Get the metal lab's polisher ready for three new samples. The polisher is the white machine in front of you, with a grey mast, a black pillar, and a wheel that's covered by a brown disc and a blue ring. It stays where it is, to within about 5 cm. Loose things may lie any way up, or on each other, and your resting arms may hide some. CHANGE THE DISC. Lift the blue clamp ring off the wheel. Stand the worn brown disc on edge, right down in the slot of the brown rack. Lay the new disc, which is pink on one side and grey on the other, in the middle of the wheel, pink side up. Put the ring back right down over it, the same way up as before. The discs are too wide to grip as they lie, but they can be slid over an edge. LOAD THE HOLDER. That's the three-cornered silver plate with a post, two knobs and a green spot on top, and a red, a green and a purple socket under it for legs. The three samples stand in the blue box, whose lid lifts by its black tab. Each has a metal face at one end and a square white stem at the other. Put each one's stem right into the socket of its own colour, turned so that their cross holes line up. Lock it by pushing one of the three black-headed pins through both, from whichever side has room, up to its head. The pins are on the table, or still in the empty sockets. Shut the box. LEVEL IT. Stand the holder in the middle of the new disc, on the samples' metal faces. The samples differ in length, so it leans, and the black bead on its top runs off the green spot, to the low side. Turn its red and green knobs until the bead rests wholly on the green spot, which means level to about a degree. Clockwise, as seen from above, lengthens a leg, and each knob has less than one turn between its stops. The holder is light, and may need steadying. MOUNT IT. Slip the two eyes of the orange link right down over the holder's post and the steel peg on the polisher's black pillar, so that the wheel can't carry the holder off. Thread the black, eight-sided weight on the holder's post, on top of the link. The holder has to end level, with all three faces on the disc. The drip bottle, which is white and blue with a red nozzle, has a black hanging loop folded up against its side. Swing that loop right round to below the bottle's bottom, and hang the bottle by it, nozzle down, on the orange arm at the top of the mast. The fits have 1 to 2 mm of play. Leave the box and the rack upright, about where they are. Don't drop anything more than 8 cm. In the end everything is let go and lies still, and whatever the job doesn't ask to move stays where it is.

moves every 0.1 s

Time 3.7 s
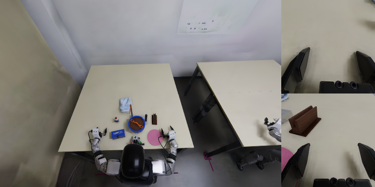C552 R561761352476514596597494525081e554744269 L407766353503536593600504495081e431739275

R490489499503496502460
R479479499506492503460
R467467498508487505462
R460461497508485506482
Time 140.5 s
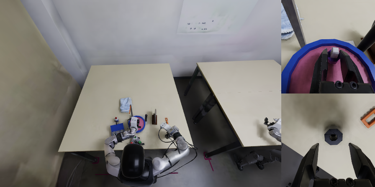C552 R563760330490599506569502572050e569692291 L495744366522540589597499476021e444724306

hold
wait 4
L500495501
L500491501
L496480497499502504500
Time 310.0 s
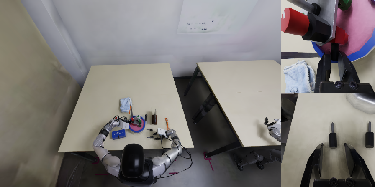C552 R530765330415553497497502600035e565716296 L478744357569563535482562424014e429708301

R493507498
R493507498
R492508498
R493507499
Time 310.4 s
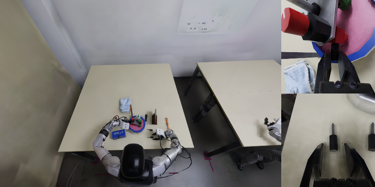C552 R528767330415553496497502600035e564717297 L478744357569563535482562424014e429708301

R495505499
R498503499
R499502499
R499502498
R498502498
R498502498
R498502498
R498502498
R498502498
R499502498
R499502498
R499501498
R499501498
R499502498
R499502498
R499502498
R499501498
R499501498
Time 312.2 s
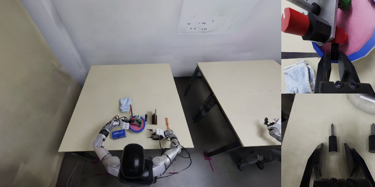C552 R527767330415553497497501600035e563717297 L478744357569563535482562424014e429708301

R499502498
R499502498
R499502498
R499501498
R499501498
R499502498
R499502498
R499502498499499500465
R499501498499499500465
R499501499499500500479
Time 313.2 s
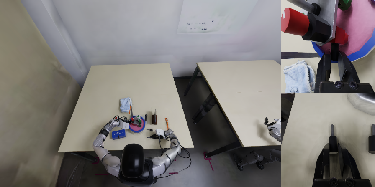C552 R527767330415553497497501600014e563717297 L478744357569563535482562424014e429708301

R500502498499500499488
R500502498499500499488
R500502498499499499488
R500501498
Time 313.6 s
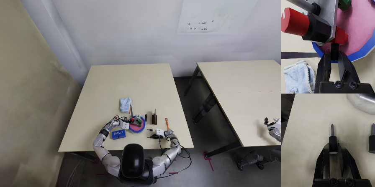C552 R527767330415552497497501600014e564717297 L478744357569563535482562424014e429708301

R500501498
R499502499
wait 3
R500497499
R500492499
R507478499510501501490
R514467501521502503490
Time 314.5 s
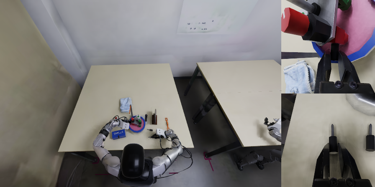C552 R530764330416554501499496600014e566713295 L478744357569563535482562424014e429708301

R513456507530504504490
R504451513534505506490
R493452523532507505490
R485456530529508503490
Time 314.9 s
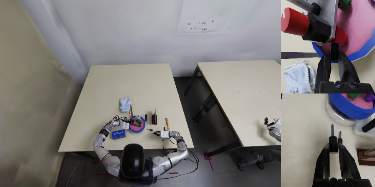C552 R533749336416547527508461592013e571705289 L478744357569563535482562424014e429708301

R474465540523510500490
R469474547519512497490
R461485551515513494490
R457492553512513491490
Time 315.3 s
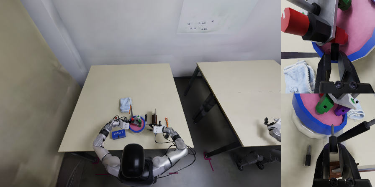C552 R522742352423543548517441579013e569702293 L478744357569563535482562424014e429708301

R463499540508510493490
R471503527506507495490e486510518
R485500514504503498490e494509508
R492493508504501500490
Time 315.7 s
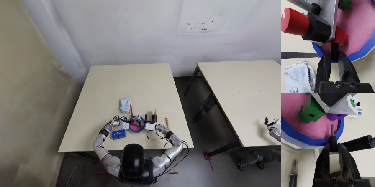C552 R513745360430546555518437575013e564705300 L478744357569563535482562424014e429708301

R496489504504500501490
R496492502
R497492502
R496491502502499502490
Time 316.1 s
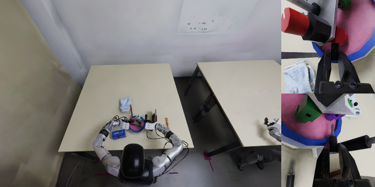C552 R513745361431546556518436575013e564705300 L478744357569563535482562424014e429708301

R496491501502499502490
R496492501502499502490
R495492501502499502490
R496492501502499502490
R496492501502499502490
R495492501502499502490
R496491502502499502490
R496491502502499502490
R495491501502499502490
R495491501502499502490
R495491501502499502490
R495491502502499502490
R495491502502499502490
R496491502502499502490
R495491501503499502490
R495491501503499502490
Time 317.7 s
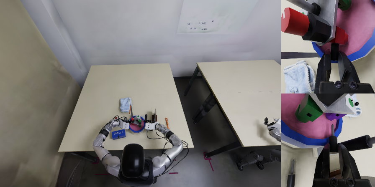C552 R513745360431546556518436575013e564705300 L478744357569563535482562424014e429708301

R495491502503499502490
R495491501502499502490
R495491501502499502490
R495491501502499502490
R496491501502499502490
R496491501502499502490
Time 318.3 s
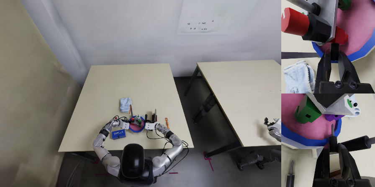C552 R513744361431546556519436575013e564705300 L478744357569563535482562424014e429708301

R496493501
R497493501
R497494501
R497494501
R497494501
R497494501
R497494501
R497495501
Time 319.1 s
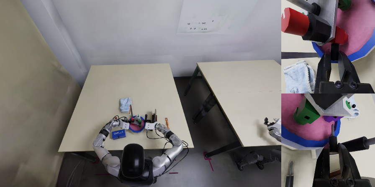C552 R513744361431545556519436574013e564705300 L478744357569563535482562424014e429708301

R497495501
R497496501
R497496501
R498496501
R498496500
R498496500
R498496500
R498496501
R498496501
R496496503502499502490
R493496505502498503490
R494496505502498503490
R495497505
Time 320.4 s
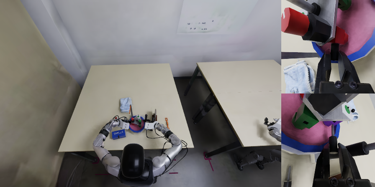C552 R511744362429543555519435574013e563706301 L478744357569563535482562424014e429708301

R494497504501499502490
R492497504
R493496504
R493496503
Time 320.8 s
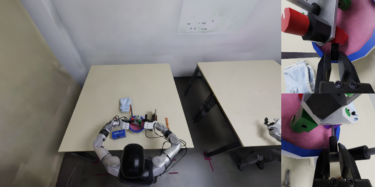C552 R509744363428542555518435574013e562706302 L478744357569563535482562424014e429708301

R491496504
R491495503
R490495503
R490495502
